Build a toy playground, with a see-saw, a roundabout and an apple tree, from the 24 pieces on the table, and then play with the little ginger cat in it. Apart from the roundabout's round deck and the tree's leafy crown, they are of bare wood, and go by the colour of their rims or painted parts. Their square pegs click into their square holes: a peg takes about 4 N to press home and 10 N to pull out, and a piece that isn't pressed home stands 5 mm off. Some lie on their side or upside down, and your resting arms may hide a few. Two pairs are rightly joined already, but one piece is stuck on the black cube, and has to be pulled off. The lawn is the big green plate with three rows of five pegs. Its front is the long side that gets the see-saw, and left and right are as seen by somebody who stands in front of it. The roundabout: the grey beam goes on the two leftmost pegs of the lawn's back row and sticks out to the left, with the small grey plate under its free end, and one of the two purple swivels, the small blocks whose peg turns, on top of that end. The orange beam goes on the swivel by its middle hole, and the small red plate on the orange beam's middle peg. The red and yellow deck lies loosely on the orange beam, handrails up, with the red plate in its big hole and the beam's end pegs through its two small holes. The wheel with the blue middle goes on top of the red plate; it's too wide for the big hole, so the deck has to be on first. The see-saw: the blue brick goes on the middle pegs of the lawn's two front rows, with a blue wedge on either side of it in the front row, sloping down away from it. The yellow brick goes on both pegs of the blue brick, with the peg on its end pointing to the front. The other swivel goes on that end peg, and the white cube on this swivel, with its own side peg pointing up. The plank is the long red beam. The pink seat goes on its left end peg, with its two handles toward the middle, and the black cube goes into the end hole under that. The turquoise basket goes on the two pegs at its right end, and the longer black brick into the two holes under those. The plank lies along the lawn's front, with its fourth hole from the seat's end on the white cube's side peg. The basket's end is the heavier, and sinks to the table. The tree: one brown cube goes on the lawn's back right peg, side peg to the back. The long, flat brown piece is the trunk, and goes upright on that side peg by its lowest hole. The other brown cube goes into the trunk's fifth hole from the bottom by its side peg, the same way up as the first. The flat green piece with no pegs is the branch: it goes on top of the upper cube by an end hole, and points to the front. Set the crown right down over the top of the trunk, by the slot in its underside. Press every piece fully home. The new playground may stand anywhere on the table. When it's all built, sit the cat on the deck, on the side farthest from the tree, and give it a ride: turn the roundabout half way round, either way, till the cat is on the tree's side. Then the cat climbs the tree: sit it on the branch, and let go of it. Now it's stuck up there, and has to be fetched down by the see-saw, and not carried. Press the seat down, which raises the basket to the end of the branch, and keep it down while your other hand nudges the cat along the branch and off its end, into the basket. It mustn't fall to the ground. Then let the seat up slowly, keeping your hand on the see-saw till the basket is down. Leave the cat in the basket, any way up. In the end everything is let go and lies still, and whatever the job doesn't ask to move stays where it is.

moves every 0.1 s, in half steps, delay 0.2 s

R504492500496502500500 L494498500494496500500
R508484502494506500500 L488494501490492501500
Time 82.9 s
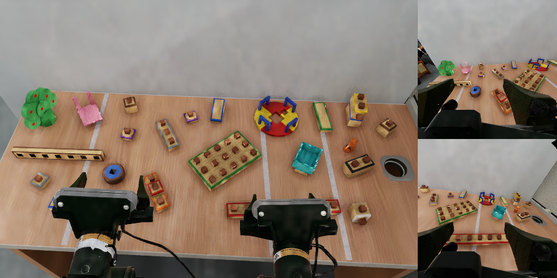C555 R541649323507540591599489497100 L458638328498524597599511500100

R514480501486508501500 L482496501482490503500
R518474501482510501500 L480496499476488501500
R524474499474512501500 L476500499468486500500
R528474499468516504500 L472504497462484498500
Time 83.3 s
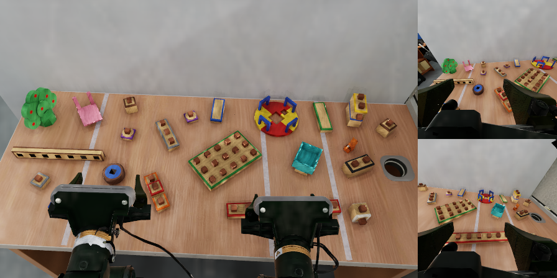C555 R542648323510547588599490495100 L455637328492531595599513504100

R530474498464516506500 L472506497460484496500
R532474498464516506500 L474506495460484496500
R532476500462516508500 L474506495458484494500
R532476502462514510500 L472504495458484492500
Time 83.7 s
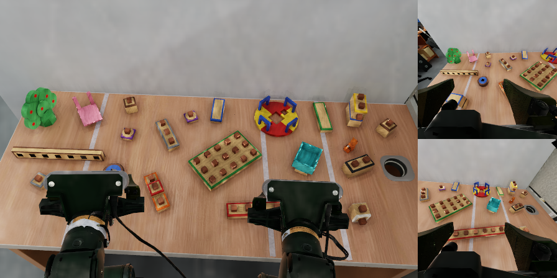C555 R546645322515563576599491488100 L451638327485550585599513509100

R530476504463514514500 L474504497457486490500
R526476505465512516500 L478502497461490488500
R518482505477508511500 L490502499473496487500
R516486503480506509500 L494502500475498487500
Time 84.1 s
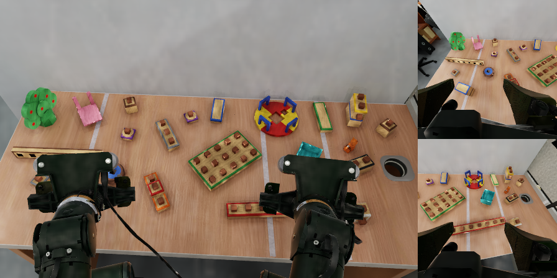C555 R551641322516579559598495481100 L446638326480569569598512516100

R516486505482504509500 L494502502475498485500
R518486505482504509500 L492500502475496485500
R516486507484504509500 L490500503475496483500
R514486505486504509500 L490500505473496481500
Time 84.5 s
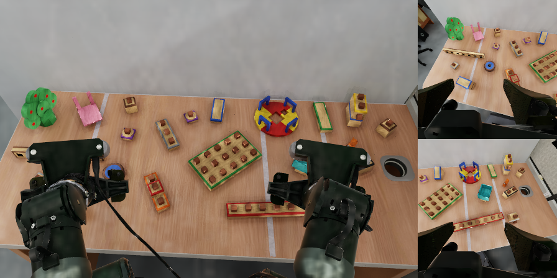C555 R553640322513586550598498478100 L445639326483579558598508517100

R510488505490502507500 L492500504477498481500
R506490504 L494500504481500485500
R504492504 L500500502489500489500
R504494504 L502500502496500494500
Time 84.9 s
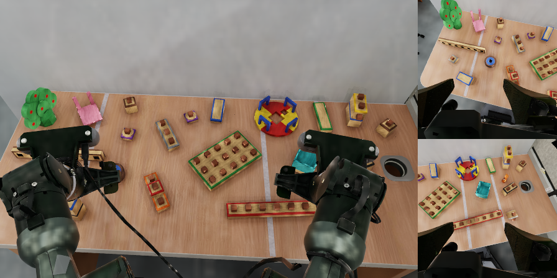C555 R555639322510589544597500477100 L443638326489587547598502518100

R504492506 L502498502
R504492506 L502498504
R502494504 L502498504
L502500504
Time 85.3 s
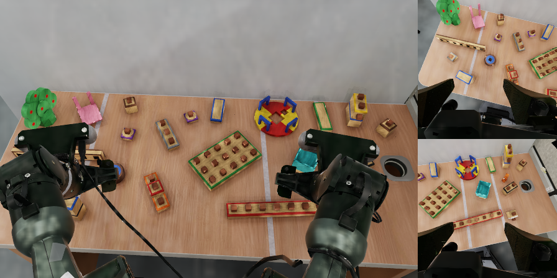C555 R555639323510589544597500477100 L443638326490588546598501518100

hold
hold
hold
hold
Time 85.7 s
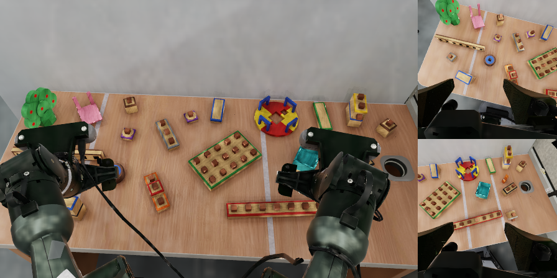C555 R555638323510589544597500477100 L443638326491589545598500519100

L503496524494498492460
L507492548489496487460
L514492571485494483468
L518496579483492485487
L518500571483492487500
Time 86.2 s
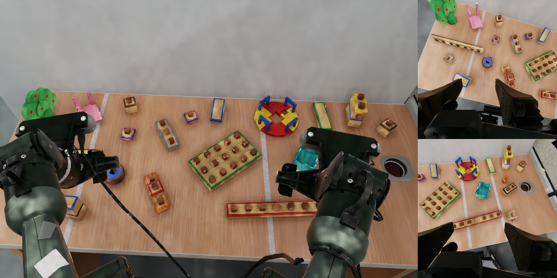C555 R555638323510589544597500477100 L444637333497591542598494520058

L522508567483490489500
L528512569482490491500
L530514569482490493500
L536518568484490495500
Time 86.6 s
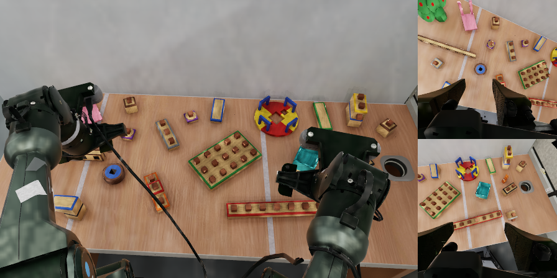C555 R555638323510589544597500477100 L448638346503595532596488525054

L539524564484490497500
L543526562484492499500
L545530558484492501500
L549534556486492501500
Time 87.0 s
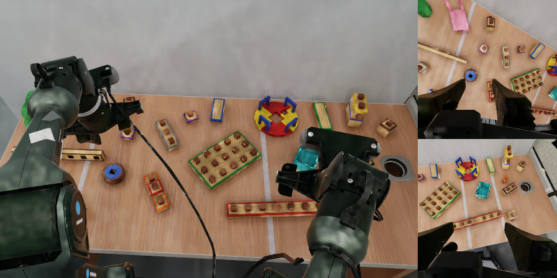C555 R555638323510589544597500477100 L455642358506597523594487531054

L549536552486492501500
L550540545486492503500
L552542541486492505500
L552544537486494505500
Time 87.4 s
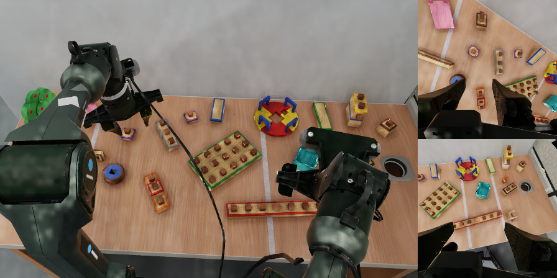C555 R555638323510589544597500477100 L463648367506599515592489536054

L548544532488494507500
L541542524488494507500
L533536518490496507500
L525528513492498506500
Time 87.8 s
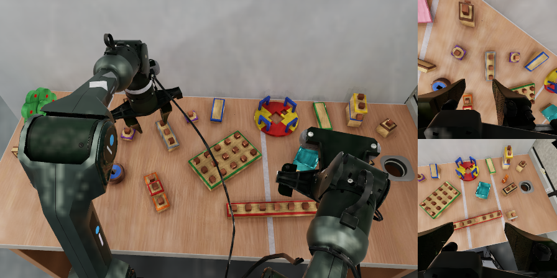C555 R555638323510589544597500477100 L472656374504600508591493540054

L518520509494498504500
L512516505496498504500
L508516504496500504500
L508514502496500506500
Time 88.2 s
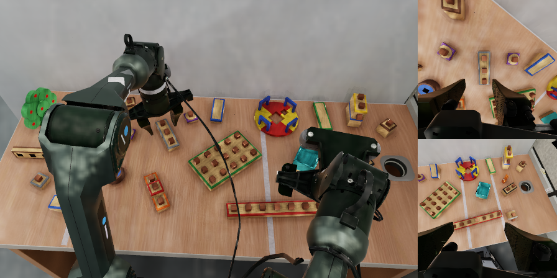C555 R555638323510589544597500477100 L476661376503600504590495542054

L506514502496500506500
L506512500496500504500
L506512500
L504510500
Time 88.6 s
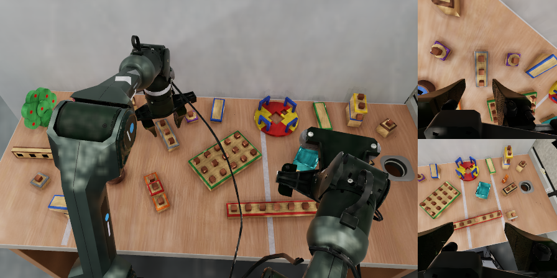C555 R555638323510589544597500477100 L477664377502600502590497543054

L504504500
hold
hold
hold
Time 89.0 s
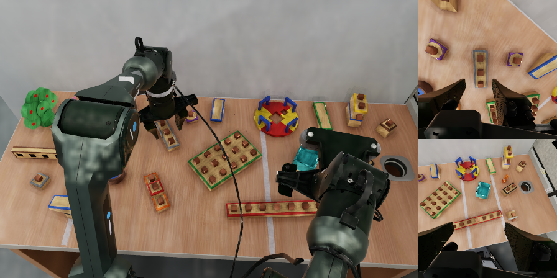C555 R555638323510589544597500477100 L478665376502600500590498543054

hold
hold
hold
hold
hold
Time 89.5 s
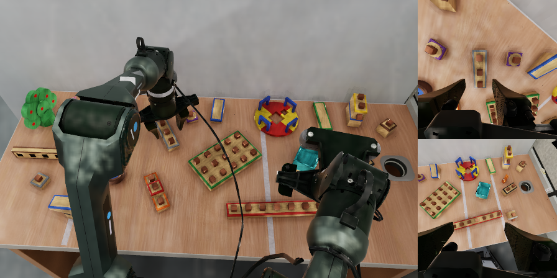C555 R555638323510589544597500477100 L478665376501600500590499543054

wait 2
L502514500500500502500
L504526500
L504530498
L502534498
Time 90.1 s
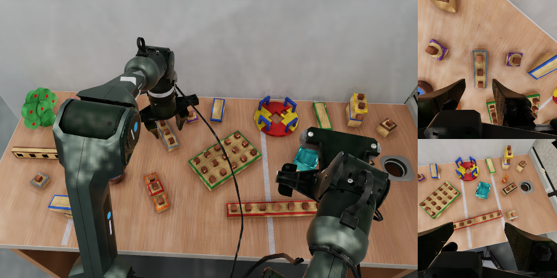C555 R555638323510589544597500477100 L478666376500600501590500543054

L500534498
L500532500
L500530500
L500524500
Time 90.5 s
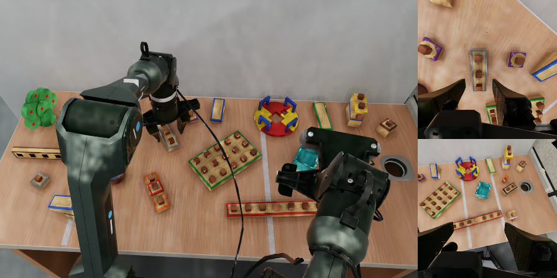C555 R555638323510589544597500477100 L478670376500600501590500543054

L500524498
L500526498
L500524498
L500520498
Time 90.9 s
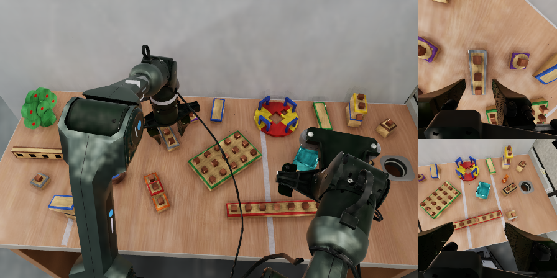C555 R555638323510589544597500477100 L478672376500600501590500543054

L498514498
L498512498498500502460
L500512498498500502460
L500510498500500502460
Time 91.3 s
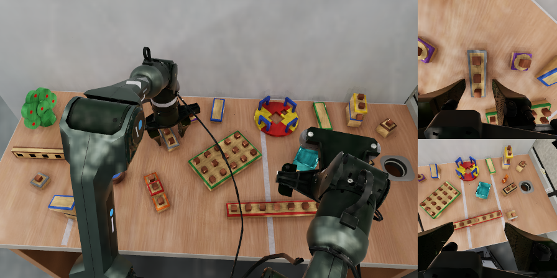C555 R555638323510589544597500477100 L478673376500600501590500543040

L500506498500500500470
L500506498500500500470
L500506498500500500470
L500506498
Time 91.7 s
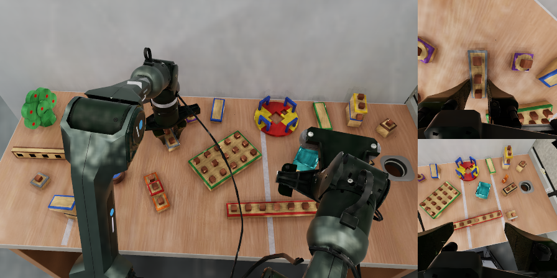C555 R555638323510589544597500477100 L478673376499600501590500543031

L500506498
L500506498
L500504498
L500504498
L500504498
L500504498
L500504498
L500504498
L500506498
L500504500
L500504500
L500504498
L498484498
L496462498
L486448497506498500490
L478432499512496497490
L460424496516492497490
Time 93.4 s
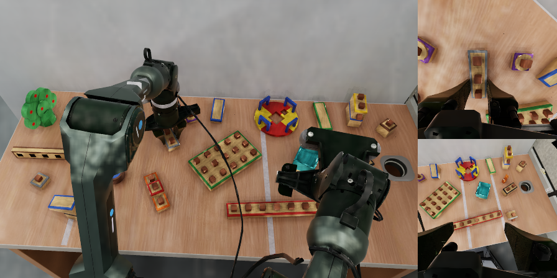C555 R555638323510589544597500477100 L478673376499600501590500543031

L446424495516488497490
L429432486514484499490
L419438482514482499490
L423444482514482499490
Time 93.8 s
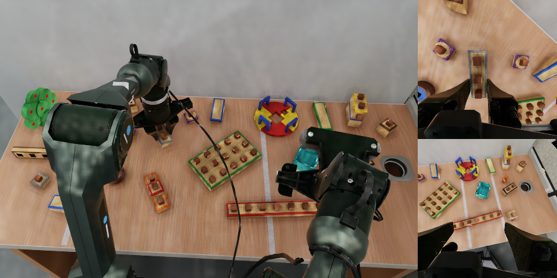C555 R555638323510589544597500477100 L472665374500600507588497548031

L423450480514482501490
L421452474514482501490
L422454472514482501490
L420458468514480501490
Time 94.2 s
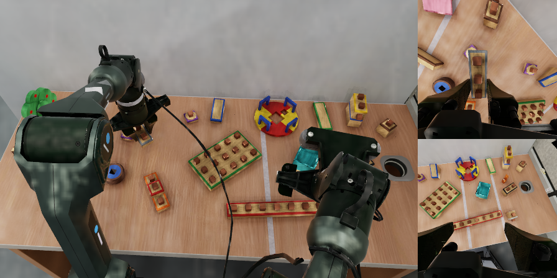C555 R555638323510589544597500477100 L460660369499599511582495557031

L422462464514480503490
L426464462512480503490
L426470458510480503490
L425474452510478503490
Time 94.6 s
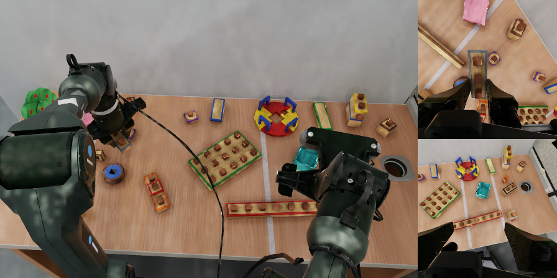C555 R555638323510589544597500477100 L448657363496599515574493567031

L436478457510482503490
L442484459506482504490
L446492459504484502490
L454502462500484500490
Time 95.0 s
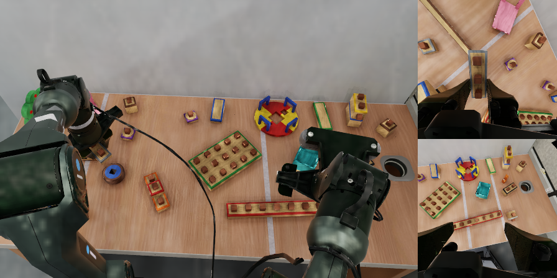C555 R555638323510589544597500477100 L438657355494598516566492575031

L460510466496488500490
L471520477492490496490
L477530483490492495490
L483532487488496495490
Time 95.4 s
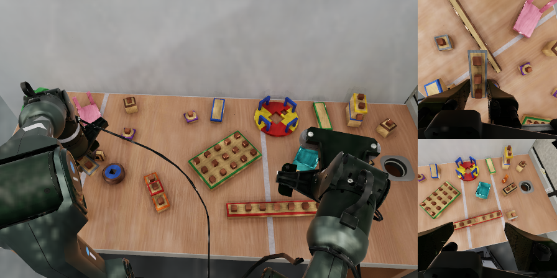C555 R555638323510589544597500477100 L432661348494599512559494580031

L489528491490498495490
L492524494490498497490
L492520496492498496490
L492510498494498496490
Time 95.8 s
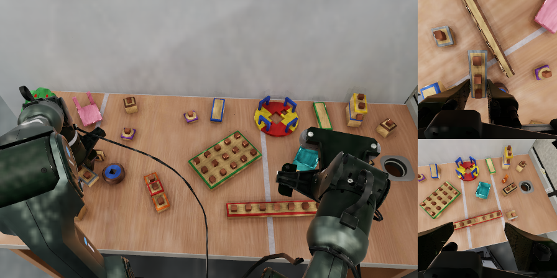C555 R555638323510589544597500477100 L431668346497600504558499582031

L492506502
L492504504
L492504506
L492504504
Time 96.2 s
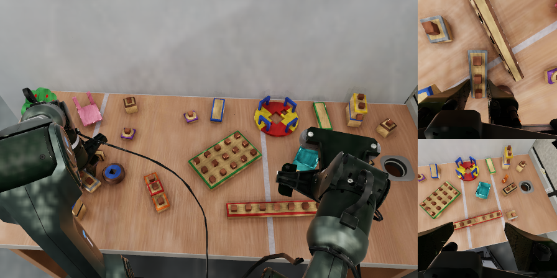C555 R555638323510589544597500477100 L431672345499600500558501582031

L492498502
L492502502
L492506504
L492506504
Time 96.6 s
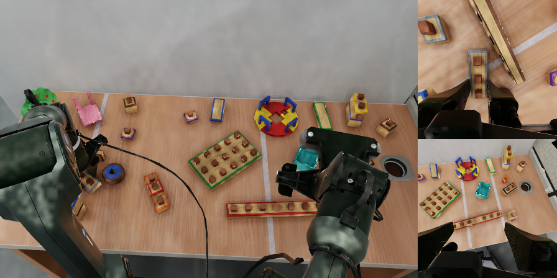C555 R555638323510589544597500477100 L431673345499600500558501582031

L492506504
L492506504
L492504504
L492504504
L492504504
L492506504
L492506504
L494504504
L492504504
L492506504
L492506504
L492504504
L496504502
L500504502
L500504502502500500524
L498504502502500500524
L498504502502500500520
L496494504
L498492504
L498492502
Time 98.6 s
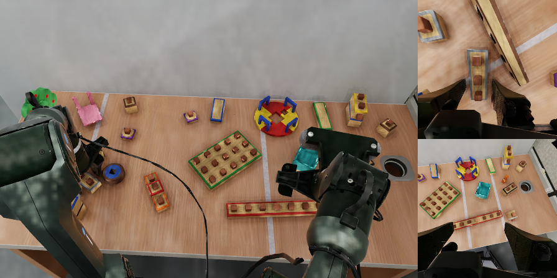C555 R555638323510589544597500477100 L431675345499600500558501582053

L498492502
L498494502
L498494502
L498470502
L500446500
L500436502
L502436498
L502452502498502500500
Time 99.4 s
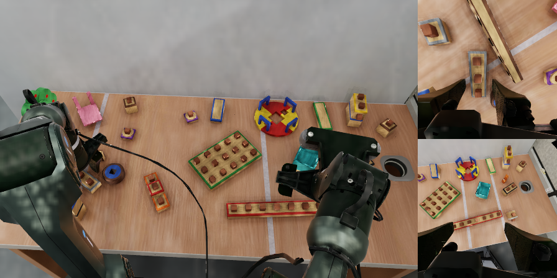C555 R555638323510589544597500477100 L431670346498600502558500582053

L504464508498506500500
L515472517498516500540
L525474523498526500540
L542474530500536500532
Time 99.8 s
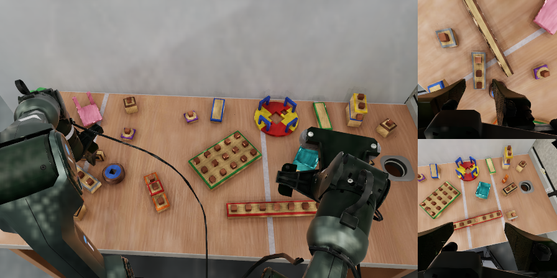C555 R555638323510589544597500477100 L431664347498600502559500580067

L550476535500542500513
L558480537500546500500
L560482537498548500500
L564488535498548500500
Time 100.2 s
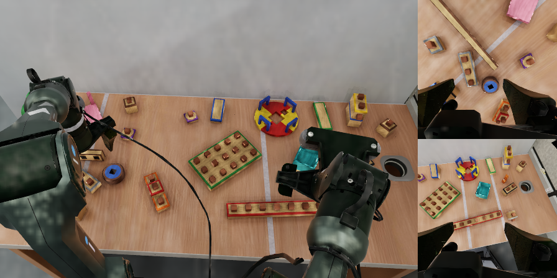C555 R555638323510589544597500477100 L437660353498600504575499566099

L566490533498548500500
L570492528498548502500
L570492528498548502500
L571494524498546502500
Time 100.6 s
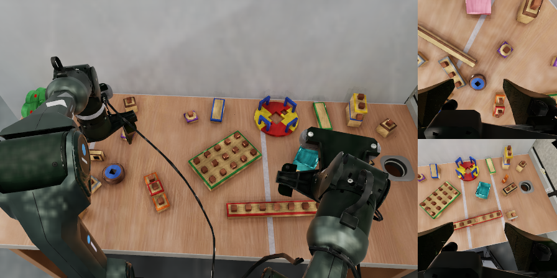C555 R555638323510589544597500477100 L447658359498600505590499543099

L571494522498546500500
L573496520498548502500
L575496518498548502500
L577498514498548502500
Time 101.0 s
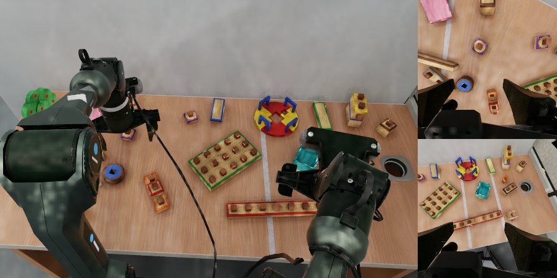C555 R555638323510589544597500477100 L459657363499600506598500519099

L577498512498548502500
L579500508498548502500
L578500506498548502500
L580500502498548502500
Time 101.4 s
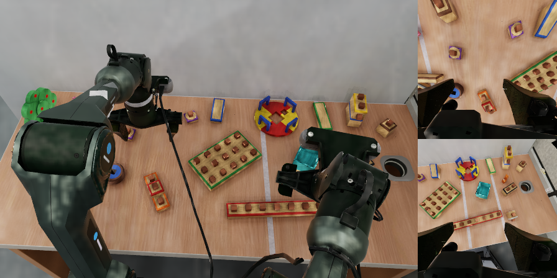C555 R555638323510589544597500477100 L471657366500600506600500492099

L580502500498548502500
L582502496498548502500
L582504494498548502500
L584506490496548504500
